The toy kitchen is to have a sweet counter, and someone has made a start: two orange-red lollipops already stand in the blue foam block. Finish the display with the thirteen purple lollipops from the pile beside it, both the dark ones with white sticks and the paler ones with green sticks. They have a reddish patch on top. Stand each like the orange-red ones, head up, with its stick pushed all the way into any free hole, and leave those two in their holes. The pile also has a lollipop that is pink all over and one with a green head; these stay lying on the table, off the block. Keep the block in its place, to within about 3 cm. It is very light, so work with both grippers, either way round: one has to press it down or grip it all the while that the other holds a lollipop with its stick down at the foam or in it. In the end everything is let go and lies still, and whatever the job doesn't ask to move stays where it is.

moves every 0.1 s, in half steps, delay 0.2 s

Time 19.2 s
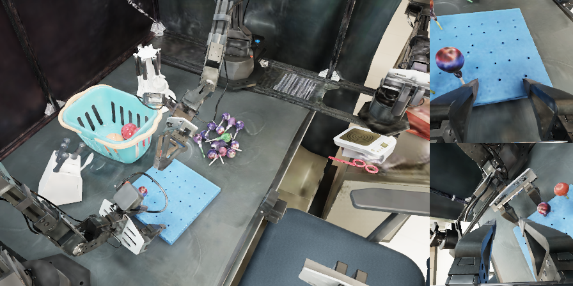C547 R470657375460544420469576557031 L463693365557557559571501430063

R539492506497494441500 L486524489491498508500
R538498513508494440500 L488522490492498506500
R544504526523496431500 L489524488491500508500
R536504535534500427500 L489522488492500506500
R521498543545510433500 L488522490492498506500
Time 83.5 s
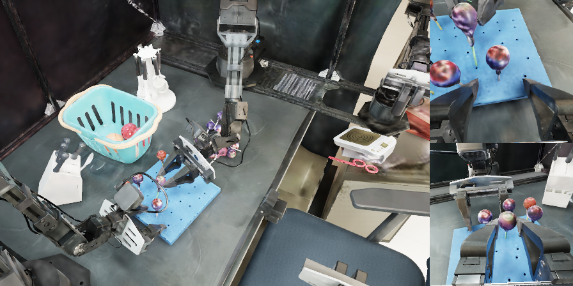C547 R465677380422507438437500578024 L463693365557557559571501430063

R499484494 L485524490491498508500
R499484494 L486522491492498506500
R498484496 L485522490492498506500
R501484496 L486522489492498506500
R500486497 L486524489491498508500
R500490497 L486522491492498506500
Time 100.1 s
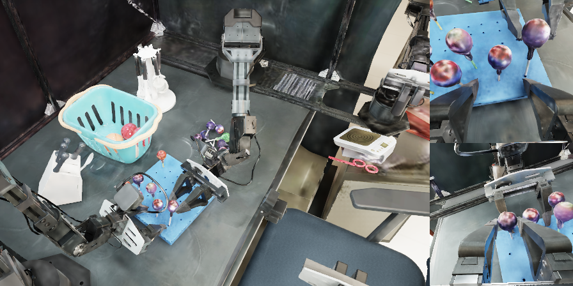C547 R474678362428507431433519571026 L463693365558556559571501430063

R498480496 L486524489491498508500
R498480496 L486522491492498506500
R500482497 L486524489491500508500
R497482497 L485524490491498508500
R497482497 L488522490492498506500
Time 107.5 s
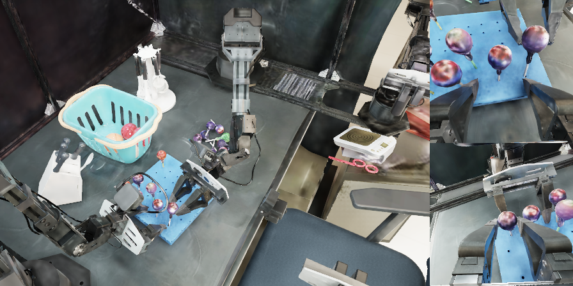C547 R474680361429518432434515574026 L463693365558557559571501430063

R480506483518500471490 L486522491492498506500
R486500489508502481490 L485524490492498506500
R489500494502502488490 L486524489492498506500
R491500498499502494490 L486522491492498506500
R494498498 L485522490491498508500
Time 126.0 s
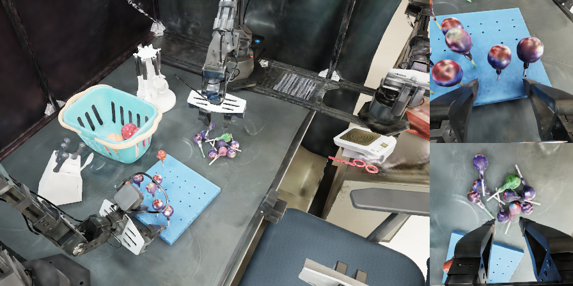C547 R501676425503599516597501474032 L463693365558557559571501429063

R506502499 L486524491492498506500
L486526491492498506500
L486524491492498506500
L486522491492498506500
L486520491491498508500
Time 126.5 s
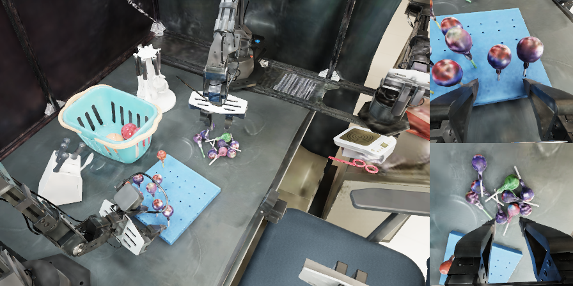C547 R502677425503599517597501475032 L463693365558557559571501429063

L486518491491498508500
L486518491492498506500
L486520491492498506500
L485524490492496506500
L486526491493498505500
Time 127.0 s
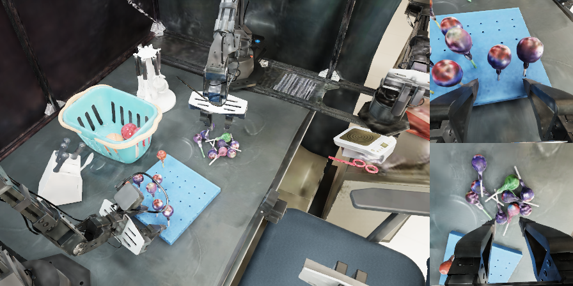C547 R502677425503598517597501475032 L463693365557557558571501429063

L488524493493498505500
L486524491492498506500
L486520491491498508500
L486520491491498508500
L486518491491498508500
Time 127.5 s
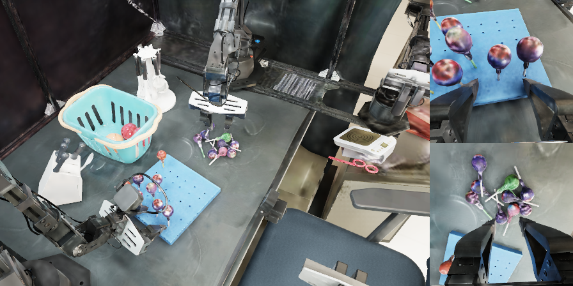C547 R502677425503598517597501475032 L463693365558556559571501429063

L486522491492498506500
L486522491492498506500
L486522491492498506500
L488522493492498506500
L486524491492498506500
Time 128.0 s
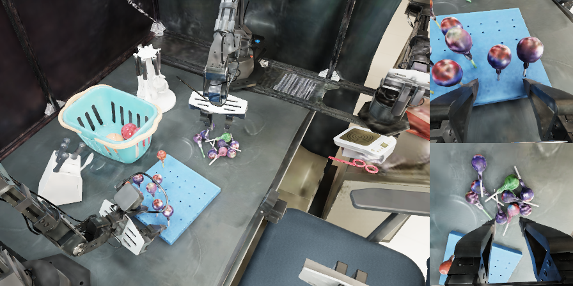C547 R502677425503598517597501475032 L463693365558557559571501429063

R495504525490500515511 L486524491492498506500
R491508552479502529511 L486524491492498506500
R489508566460496542507 L486520491492498506500
R487512572448490548500 L486520491491498508500
R488514568436484540500 L486518491492498506500
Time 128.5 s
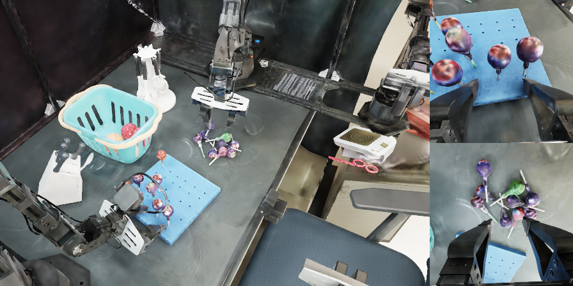C547 R501678432489599506596512473042 L463693365558557559571501429063

R488516565431480531500 L486520491492498506500
R488522565433484512500 L486522491492498506500
R490528569437488498500 L486522491492498506500
R489536564452496489500 L486524491492498506500
R486542558465502486500 L486524491492498506500
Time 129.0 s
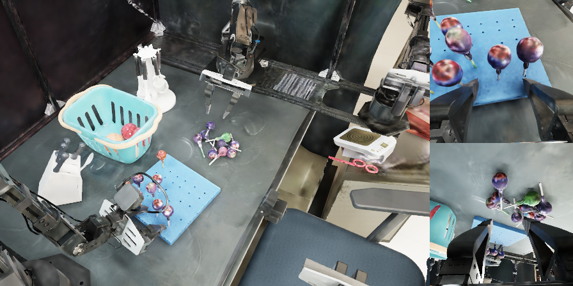C547 R499680445473585454595515473043 L463693365558557559571501429063

R492546535481504485500 L488522490492498506500
R495548519494502485500 L486522491492498506500
R497556497507500482500 L485520493492498506500
R496564489515502481500 L488518493492498506500
R494556482516504484500 L486518491492498506500
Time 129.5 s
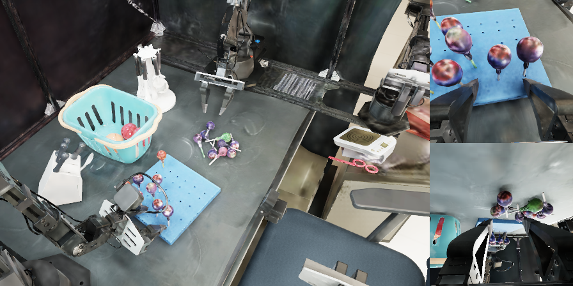C547 R497687450481578440595500470043 L463693365558557559571501429063

R494546479510502488500 L488518490492498506500
R495530491506502492500 L486522491492498506500
R495516496 L486524491492498506500
R499510502 L486526491492498506500
R499508502 L486526491492498506500
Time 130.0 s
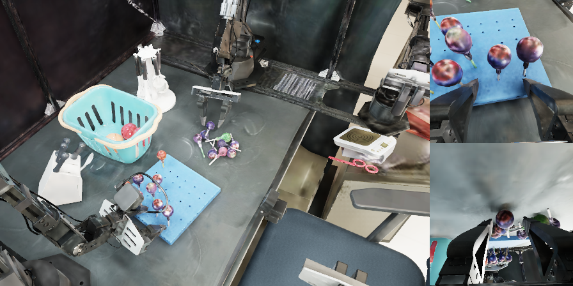C547 R496695447487583446595494469043 L463693365558557559571501429063

R497508503 L486522491492498506500
R499508504 L486520491491498508500
R497504503 L488518490491498508500
R499504504 L486518491491498508500
L486520491492498506500
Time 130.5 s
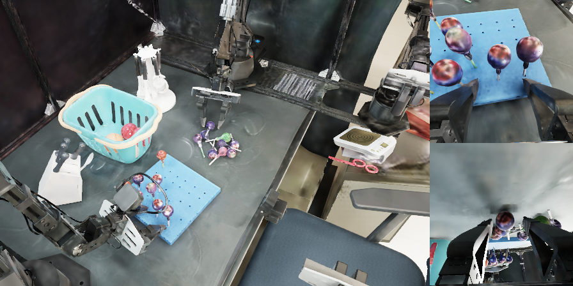C547 R496696447487583446595494468043 L463693365558557559571501429063

L488522493492498506500
L486526491492498506500
L488524493493498505500
L488522493492498506500
L486520491492498506500
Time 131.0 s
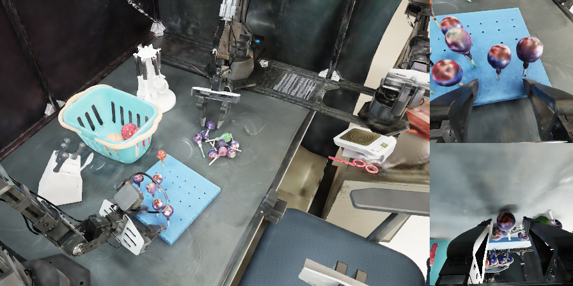C547 R496696447487583446595494468043 L463693365558557559571501429063

L486518491491498508500
L485518493491496508500
L486520491492498506500
L488522493493498505500
L488524493493498505500
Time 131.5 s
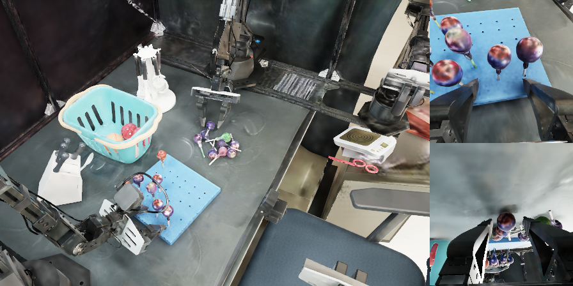C547 R496696447487584447595494468043 L463693365557557558571501429063

L486524491492498506500
L486522491492498506500
L486520491491498508500
L486520491491498508500
L489518491492498506500
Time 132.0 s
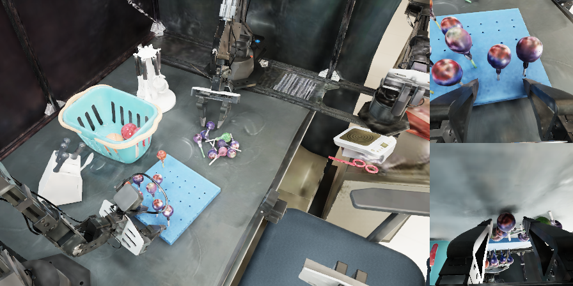C547 R496696447487584447595494468043 L463693365558557559571501429063

L488520493492498506500
L488520493492498506500
R500500500500500500460 L488522493492498506500
R500500500500498500460 L486522491492498506500
R501498498500498500472 L487522494492496506500
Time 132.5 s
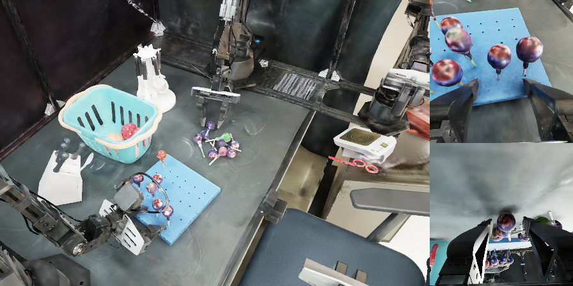C547 R496696447487584447595494468029 L463693365558557559571501429063

R501500498500500500477 L488522493492498506500
R500498497500500500477 L488522493492498506500
R500498497500500500477 L486522491492498506500
R500464503491502505490 L485522493492496506500
R502428504480504512490 L486520491492498506500
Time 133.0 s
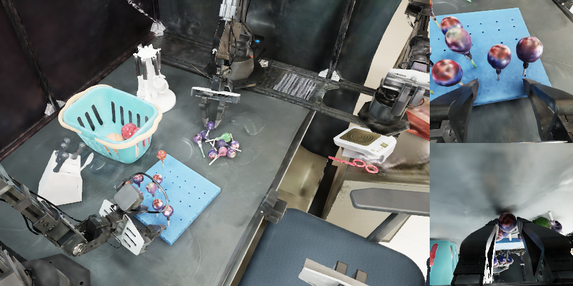C547 R496696447487584447595494468024 L463693365558557559571501429063

R497408479465530492490 L486520491492498506500
R496408458457552464490 L486520491492498506500
R490426437456564443490 L486522491492498506500
R488438423455564435490 L486522491492498506500
R487452422453562428490 L486520491492498506500
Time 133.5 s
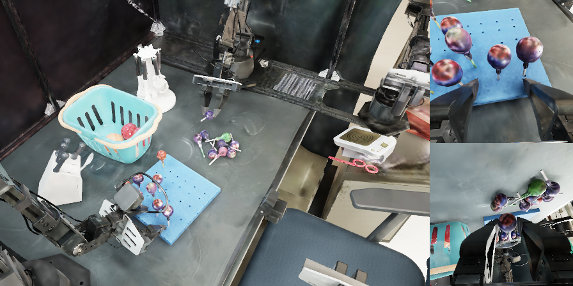C547 R495680443481572433580472447024 L463693365558557559571501429063

R484462422452560427490 L488520493492498506500
R482468428449558427490 L486522491492498506500
R482470428444558426490 L486522491492498506500
R479472431442558426490 L486520491492498506500
R479472431439556429490 L486520491492498506500
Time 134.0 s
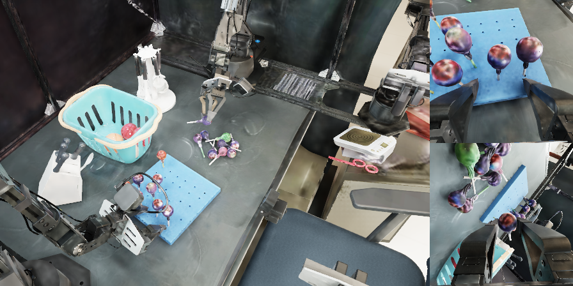C547 R493674428484555418521421442024 L463693365558557559571501429063

R483474429437554432490 L488520493492498506500
R484474428434556435490 L488520493492498506500
R483476426433556437490 L486520491492498506500
R481474425431558438490 L488520493492498506500
R478476425433556437490 L488520493492498506500
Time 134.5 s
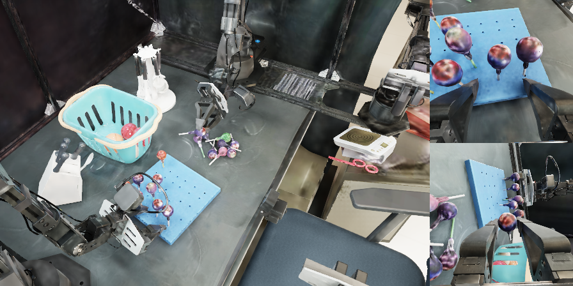C547 R489672414467528410456411488024 L463693365558557559571501429063

R480478427432554434490 L488518493492498506500
R478480425431552433490 L486520491492498506500
R480480424430550434490 L486520491492498506500
R475482420429548439490 L486522491492498506500
R473484413429550442490 L486522491492498506500
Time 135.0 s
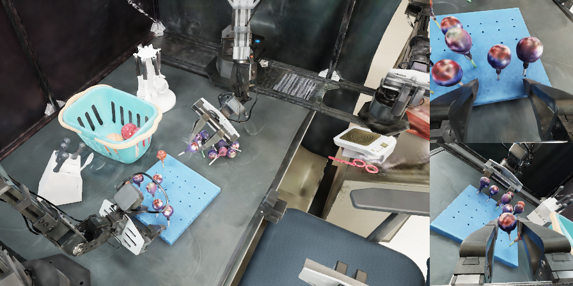C547 R483671399439510421427453550024 L463693365558557558571501429063

R469492415435548449490 L486524491492498506500
R468496416442546460490 L486524491492498506500
R469500433461534475490 L486524491492498506500
R469502446473524486490 L488520493492498506500
R480492468484512494490 L486520491492498506500
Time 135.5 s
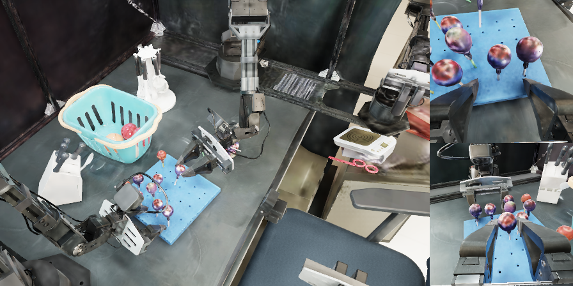C547 R475675383418507444444504583024 L463693365558557559571501429063

R488480483488506498490 L488520490492498506500
R495472491492502501490 L488518493492498506500
R498472490492500501490 L486518491492498506500
R498480490490500502490 L485520493492496506500
R498492490492500501490 L488520493492498506500
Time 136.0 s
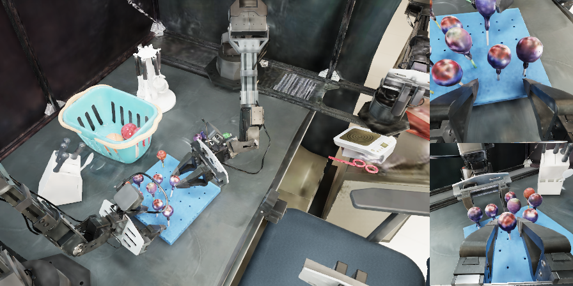C547 R473678380415508448449509585024 L463693365558557559571501429063

R498498493494500501490 L486524491492498506500
R498492493 L486526491492498506500
R499488494493498502490 L486524491492498506500
R499484494493498502490 L486522491492498506500
R499484494 L486520491491498508500
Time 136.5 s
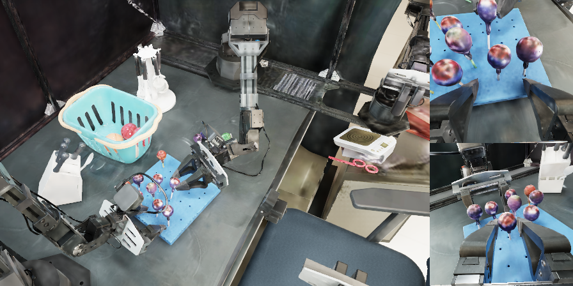C547 R473679380415507448448510585024 L463693365558556559571501429063

R499482494 L486520491491498508500
R498484496 L486520491491498508500
R498486496 L485520493492496506500
R498488499 L486522491492498506500
R500488497 L486524491492498506500
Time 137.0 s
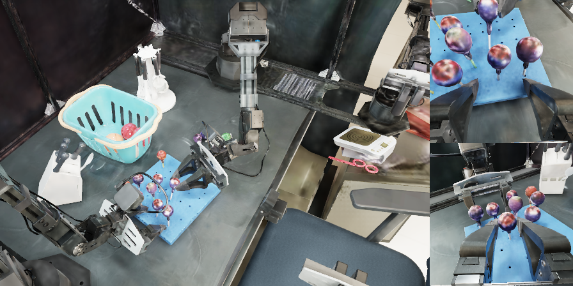C547 R473679380415506447448510585024 L463693365558557558571501429063

R498490499 L488522493492498506500
R498490499 L486522491492498506500
R501490498 L488520493492498506500
R501492498 L488520493492498506500
R501494498 L486522491492498506500
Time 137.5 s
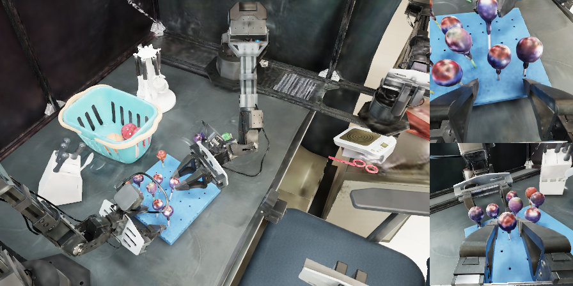C547 R473678379415505447448511585024 L463693365558557559571501429063

L488520493492498506500
L486520491492498506500
L488518493492498506500
L486518491492498506500
L486520491492498506500
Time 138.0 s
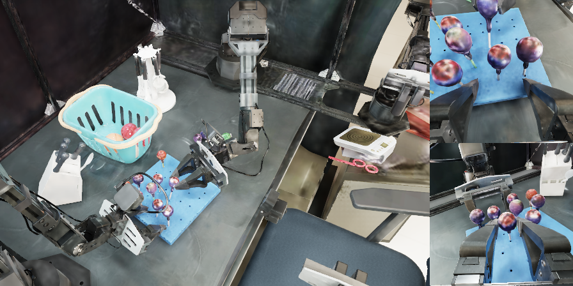C547 R473677379415505447448512585024 L463693365558557559571501429063

L488522493492498506500
L486524491492498506500
L488524493492498506500
L486524491492498506500
L486522491492498506500
